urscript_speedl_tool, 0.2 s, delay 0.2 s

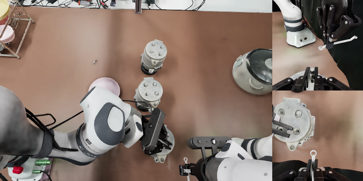R 192 587 -54, -13 99 1, 99 13 0, 7. L 128 599 18, 74 56 -38, -39 -10 -92, 13. Camera 838, 2 93 37, 100 -2 0

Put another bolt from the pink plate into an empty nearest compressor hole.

speedl(in_tool([0.000, 0.000, 0.000, 0.00, 0.00, 0.00]), a=5) # right
rq_move(255) # right
speedl(in_tool([0.000, 0.002, 0.000, 0.00, 0.00, 0.00]), a=5) # left
rq_move(254) # left
